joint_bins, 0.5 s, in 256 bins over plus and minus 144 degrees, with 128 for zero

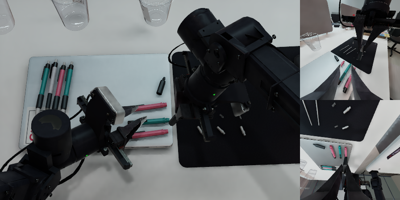R joints 31 111 102 -70 -18 114, 322 -40 127, -5 35 -94, -99 -15 0, 10. L joints -28 91 29 46 27 7, 327 42 112, 53 -81 -25, -83 -56 5, 25. Camera -3 4 849, 44 1 -90, -1 -100 -2

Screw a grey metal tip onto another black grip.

116 118 113 129 137 76 0 120 156 189 57 102 110 71
